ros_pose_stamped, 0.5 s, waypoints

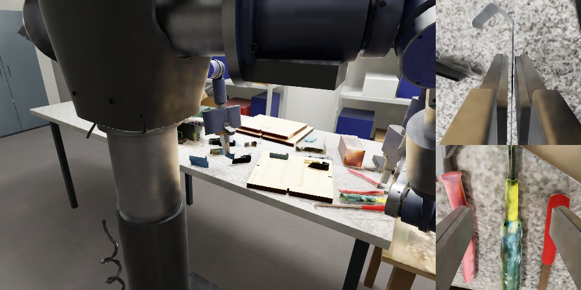R 490 -455 70, 0 7 -100, -89 -46 -3, 47. L 400 82 77, -7 -19 -98, -94 34 0, 4. Camera -393 -412 503, 76 51 -39, 56 -83 1
right_pose: {position: {x: 0.4902, y: -0.4548, z: 0.0702}, orientation: {x: -0.854, y: 0.519, z: 0.019, w: 0.027}}
right_gripper: {position: 0.0467}
left_pose: {position: {x: 0.4000, y: 0.0820, z: 0.0769}, orientation: {x: 0.572, y: -0.813, z: 0.059, w: 0.086}}
left_gripper: {position: 0.0037}

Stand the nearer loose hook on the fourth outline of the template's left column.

right_pose: {position: {x: 0.4900, y: -0.4548, z: 0.0699}, orientation: {x: -0.854, y: 0.519, z: 0.019, w: 0.027}}
right_gripper: {position: 0.0460}
left_pose: {position: {x: 0.4806, y: -0.0293, z: 0.0703}, orientation: {x: 0.718, y: -0.688, z: 0.074, w: 0.080}}
left_gripper: {position: 0.0004}
